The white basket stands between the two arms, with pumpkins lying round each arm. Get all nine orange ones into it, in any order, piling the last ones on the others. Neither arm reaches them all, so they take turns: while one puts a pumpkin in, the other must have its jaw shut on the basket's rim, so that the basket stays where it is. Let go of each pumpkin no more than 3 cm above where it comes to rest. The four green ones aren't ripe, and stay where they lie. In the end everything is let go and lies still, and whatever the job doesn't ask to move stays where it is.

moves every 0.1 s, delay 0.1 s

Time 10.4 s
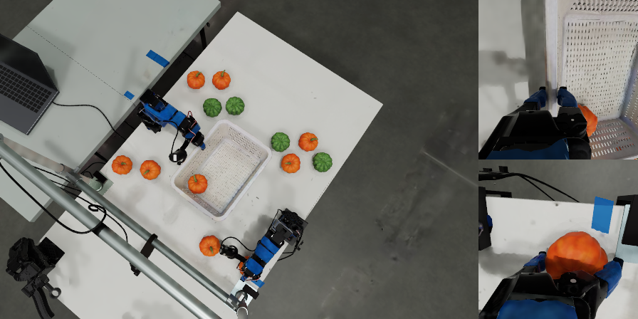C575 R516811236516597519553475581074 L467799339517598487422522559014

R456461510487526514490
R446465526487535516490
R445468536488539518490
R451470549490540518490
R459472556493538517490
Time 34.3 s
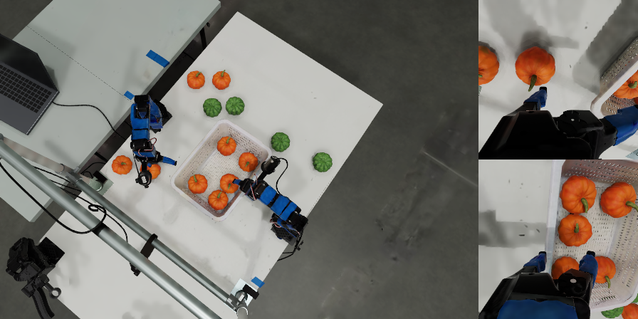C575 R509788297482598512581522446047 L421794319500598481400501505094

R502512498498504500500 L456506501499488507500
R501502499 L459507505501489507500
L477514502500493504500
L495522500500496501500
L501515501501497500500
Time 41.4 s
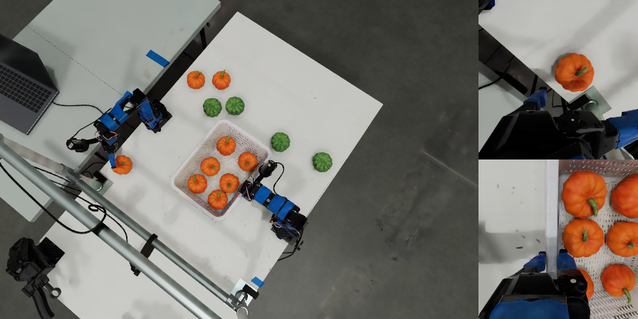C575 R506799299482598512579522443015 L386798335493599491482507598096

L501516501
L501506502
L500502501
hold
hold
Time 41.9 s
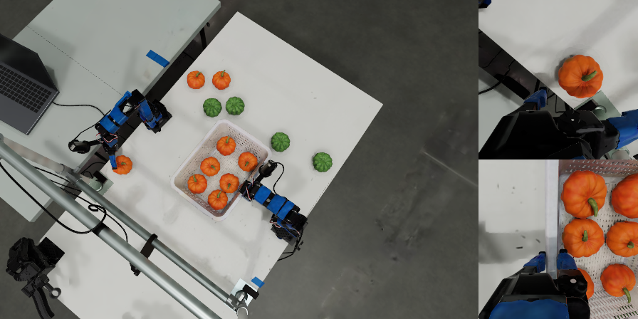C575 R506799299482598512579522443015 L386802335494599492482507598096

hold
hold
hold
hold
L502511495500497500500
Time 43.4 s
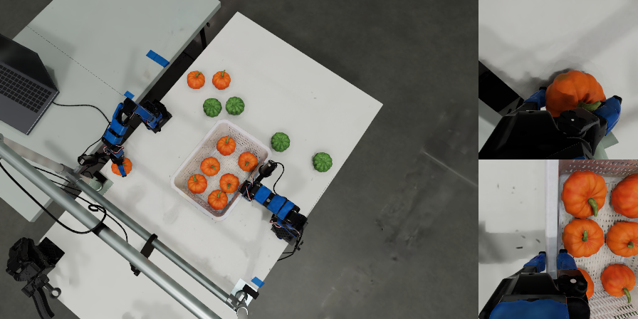C575 R506799299482598512579522443015 L387817329495600492472506596074

L500467499500500500460
L506461480493515502490
L515465464489529500490
L530469454486525498490
L540473451483518497490
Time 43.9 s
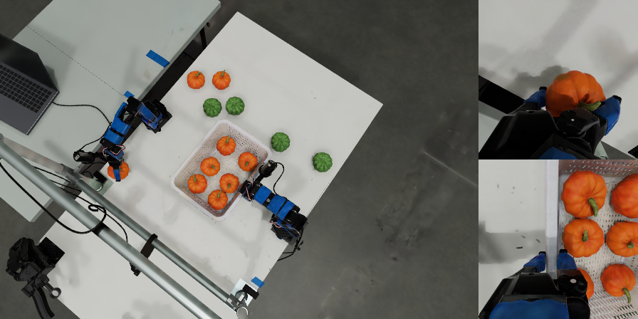C575 R506799299482598512579522443015 L394801317492598481503519598073

L551476456485505496490
L555477462486495496490
L561479470487489496490
L565481478489486495490
L568484487490483495490
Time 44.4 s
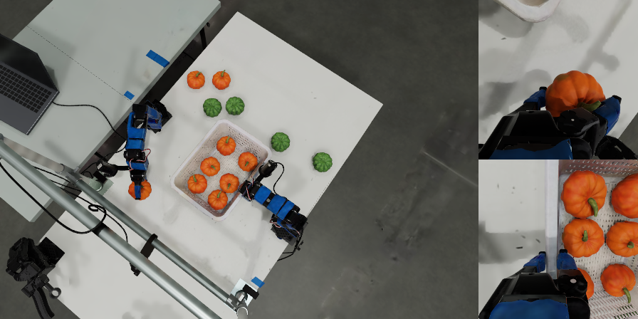C575 R506799299482598512579522443015 L424790298503590458498543590073

L569486494491481496490
L570489503493479496490
L570492510495478497490
L568497519497477498490
L566500525498477499490
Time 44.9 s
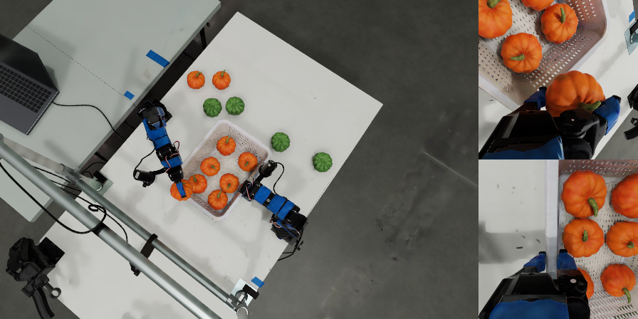C575 R506799299482598512579522443015 L460786302526585455467552579073

L560509534502476502490
L555516540504476504490
L542525542507479508490
L532530541508481511490
L520532534508485511490
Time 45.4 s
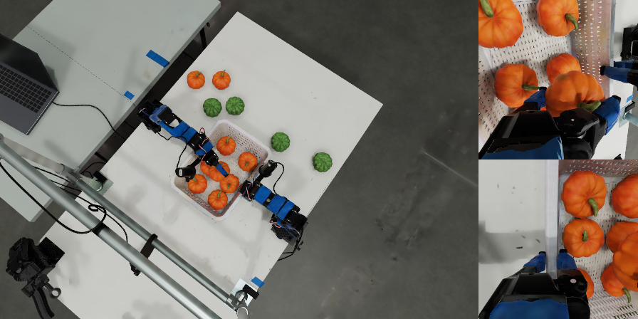C575 R506799299482598512579522443015 L486796321532591475434540563073

L515534529507487511490
L508533515505493508490
L504532506503497505490
L501523501
L500516499
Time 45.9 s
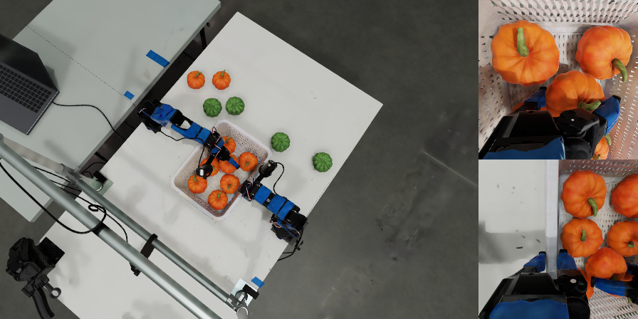C575 R506799299482598512579522443015 L490812329522596486422526557073

L500509500
L500503500
hold
hold
hold
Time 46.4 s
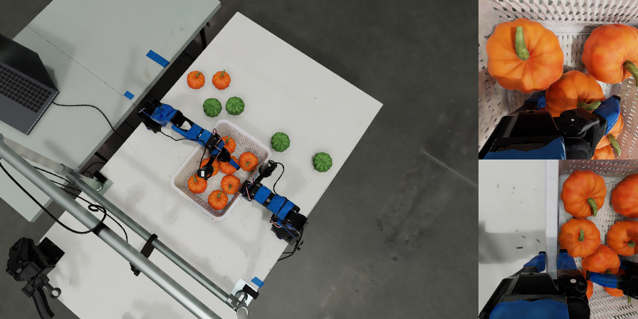C575 R506799299482598512579522443015 L490815329522597486422526557073

hold
L500500500500501499514
L499500501500501499509
L497489500500501500507
L497478497500502499500
L502461508498496497500
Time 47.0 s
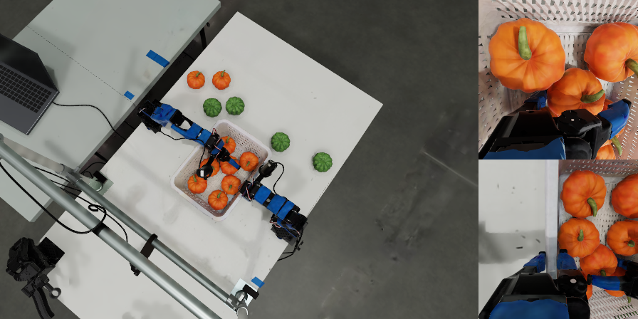C575 R506799299482598512579522443015 L489812329522597486422526557082

L508449520496490495500
L515452541494479494500
L518463556494471494500
L509475566495467498500
L500482568496466501500
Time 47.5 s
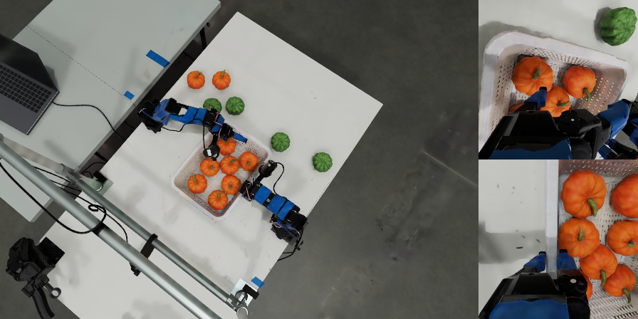C575 R506799299482598512579522443015 L495790351535593489409537521082

L490489568497466503508
L482494569497465504508
L472501565496464506509
L464505562496463508505
L457509552495464509506
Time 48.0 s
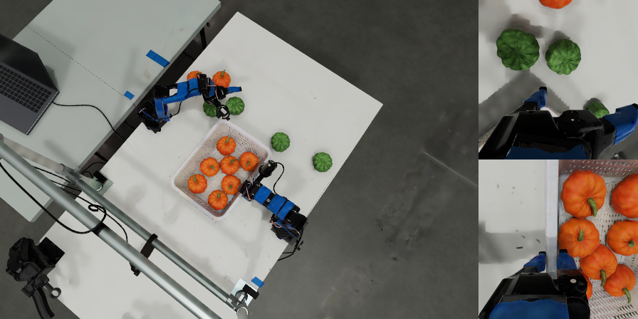C575 R506799299482598512579522443015 L484788386529596504414528458092

L451512546494463509505
L451513534494466509500
L451514526494468509500
L455515516494472508500
L459514511494475507500
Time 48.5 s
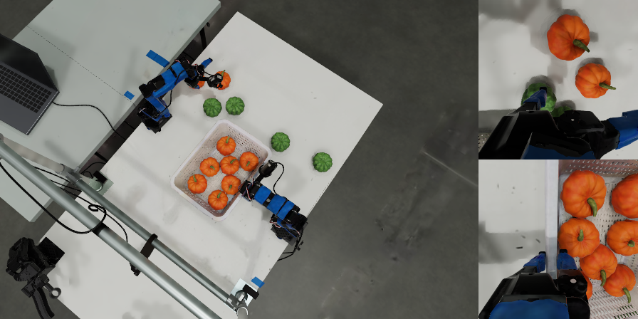C575 R506799299482598512579522443015 L460795404510599505452509413096

L476519508496484504500
L490524507498491502500
L497516503499496501500
L497506500
L499502500
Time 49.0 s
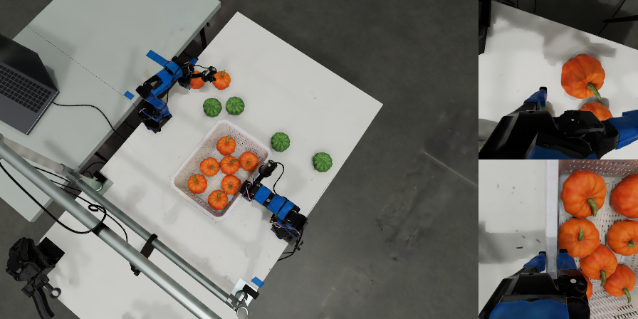C575 R506799299482598512579522443015 L453802406505600502467503406096

L499502499
L499502499
L499502500
hold
hold
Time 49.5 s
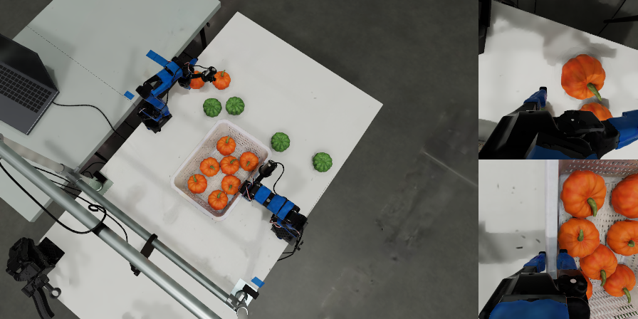C575 R506799299482598512579522443015 L453802406504600502467503406096

hold
hold
hold
L501511503
L502523506500499500500
L502529506499498501500
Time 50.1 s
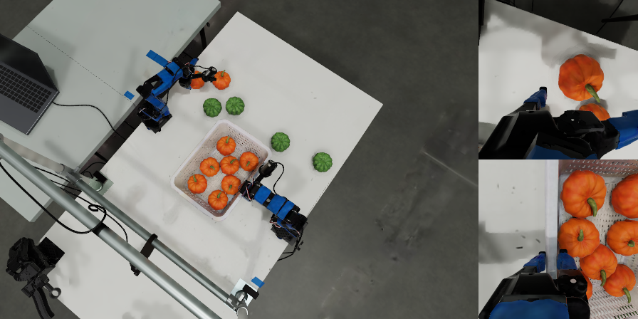C575 R506799299482598512579522443015 L454807408505600503468504405096

L502528506499498501500
L502522506499498501500
L501517507499498501500
L502509506499498501460
L501503504500499500460
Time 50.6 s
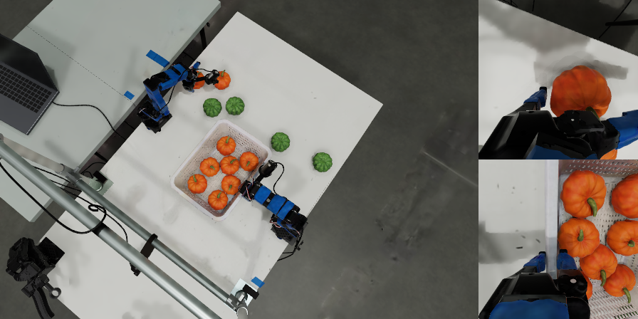C575 R506799299482598512579522443015 L454817410503600501471502404086

L502500503501500499460
L500501500499500501460
L499483500499500501460
L498467499499500501460
L522457491504507495490
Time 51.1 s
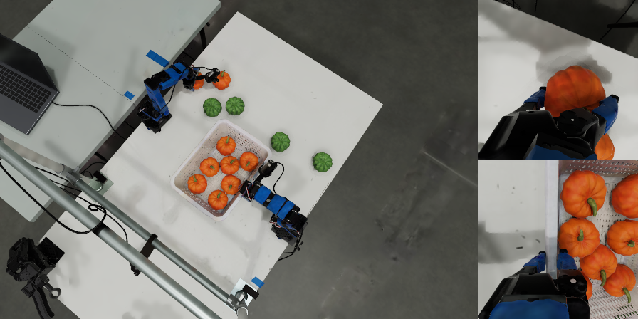C575 R506799299482598512579522443015 L454811411503600500472501404071

L543457479507515491490
L551463464506521489490
L550467456505521488490
L544471447503522488490
L537474441501522488490
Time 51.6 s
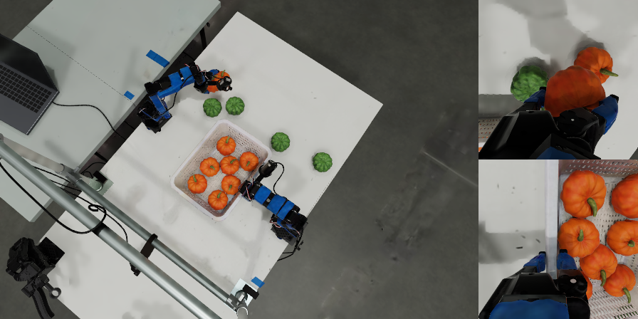C575 R506799299482598512579522443015 L478793393523597505444518419071

L526479435499522491490
L519482430498522492490
L507489428497522496490
L497495427497522499490
L488502432498521503490
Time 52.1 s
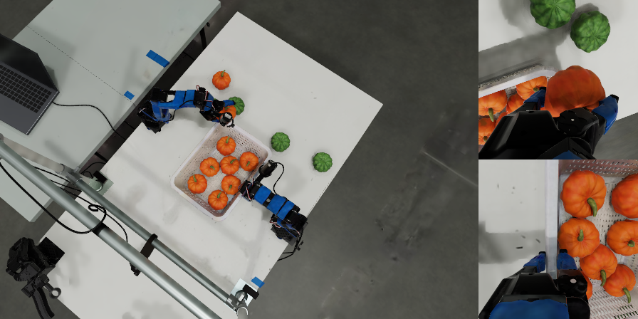C575 R506799299482598512579522443015 L485786357533594489419522445071

L481507438499519505490
L477515451502515508490
L476520459505513510490
L485527478507507512490
L493532492508503511490
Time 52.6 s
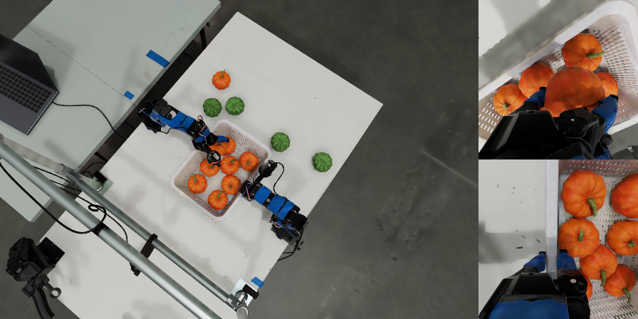C575 R506799299482598512579522443015 L476795333515598488406510469071

L498526499507500509490
L499518501505499507490
L500508500502500502490
L499503500
hold
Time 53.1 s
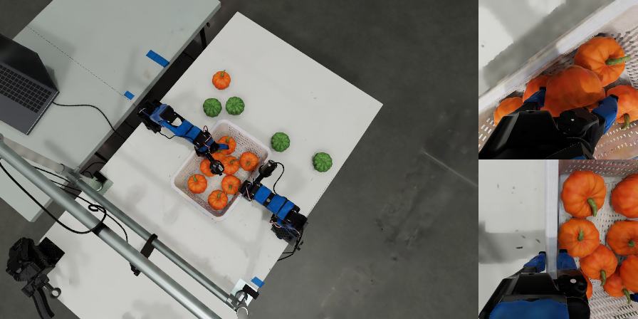C575 R506799299482598512579522443015 L476802333506600494405504469071

hold
L498501499501500501514
L497501499501501501509
L498492499498501498507
L499481497495501494500
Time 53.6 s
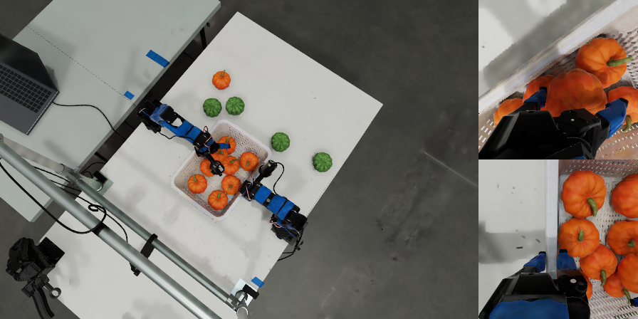C575 R506799299482598512579522443015 L475802333506600495405504469079

L504464503490497488500
L507453510488492485500
L518460531488477486500
L526474549489465489500
L527490560491460493508
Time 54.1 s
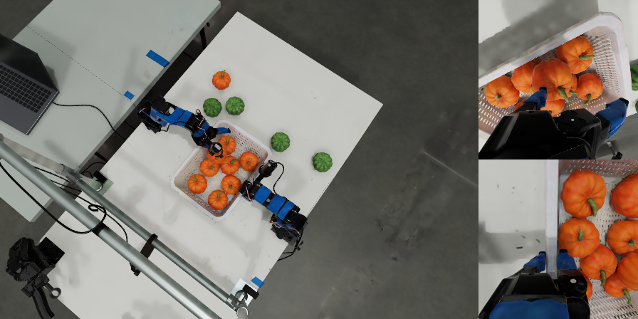C575 R506799299482598512579522443015 L481785345530594484421515441079

L525500561492460494508
L518508564493461497511
L512510564494462497507
L505513562494464497508
L500514561495465498505
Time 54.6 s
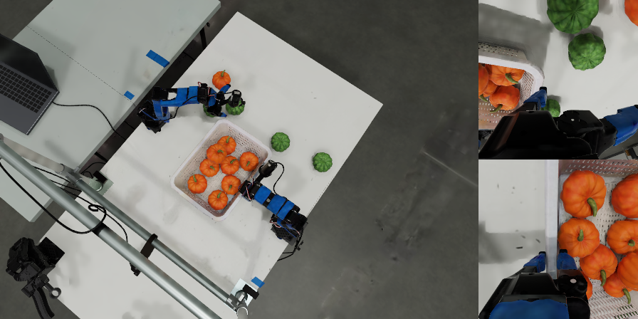C575 R506799299482598512579522443015 L490790378543590500481509402093

L494513553495469498500
L491514548496472498500
L488515540496476499500
L488514535497479498500
L493518523498487499500
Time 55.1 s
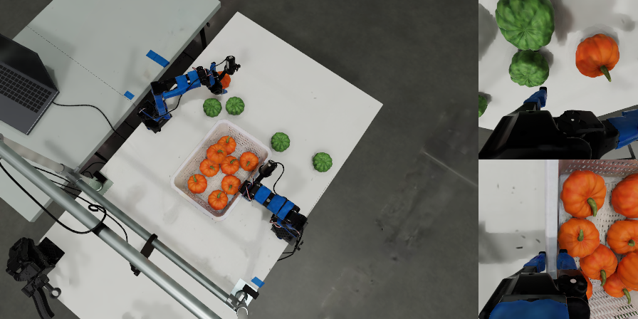C575 R506799299482598512579522443015 L486796402544589515530502405096

L499521513499493500500
L500514505
L499504502
hold
hold
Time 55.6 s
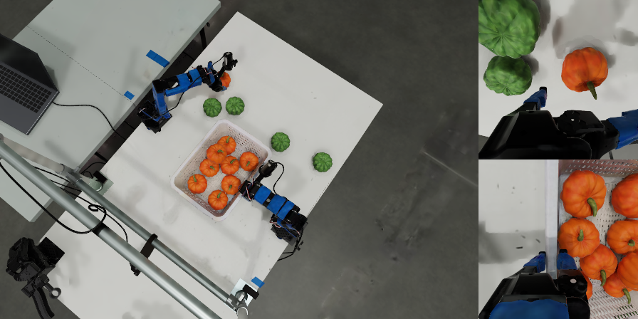C575 R506799299482598512579522443015 L486802405542589517535501407096

L502510505
L503522509500497499500
L501529510499497501500
L502527510500497501500
L501521510500497501500
L500517509500497501500
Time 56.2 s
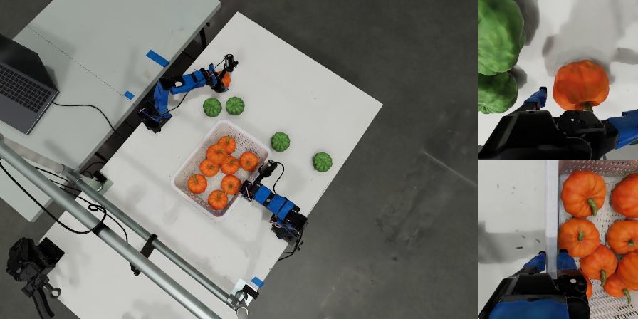C575 R506799299482598512579522443015 L486815410540590518541501409096

L501507508500497499460
L501501505500498499460
L501499503501499499460
L501500501500500500460
L500485501500500500460
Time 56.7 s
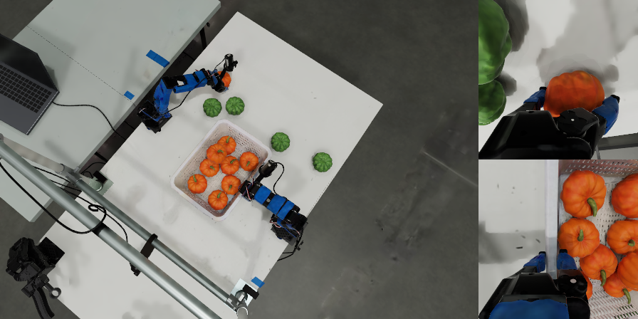C575 R506799299482598512579522443015 L486817412540589520543501410072

L499470501500500500460
L518457487504508493490
L536453472507517488490
L541458455507523487490
L538463449507524486490
